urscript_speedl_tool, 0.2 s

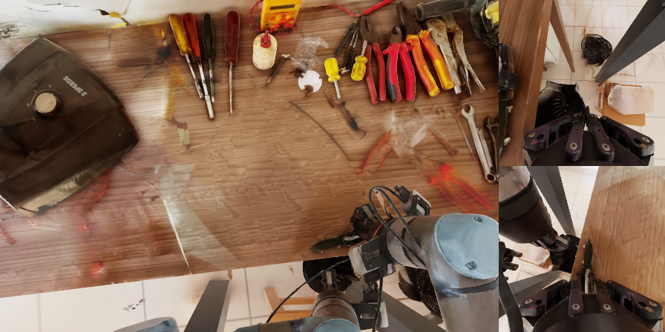R 221 725 -69, -17 98 -7, -33 1 94, 23. L 184 793 -193, 20 98 2, 11 0 -99, 5. Camera 741, 0 99 11, 100 0 0

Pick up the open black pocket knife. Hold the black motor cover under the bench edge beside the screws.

speedl(in_tool([0.008, -0.064, 0.002, -0.02, 0.01, 0.13]), a=5) # right
rq_move(254) # right
speedl(in_tool([0.000, 0.000, 0.000, 0.00, 0.00, 0.00]), a=5) # left
rq_move(255) # left
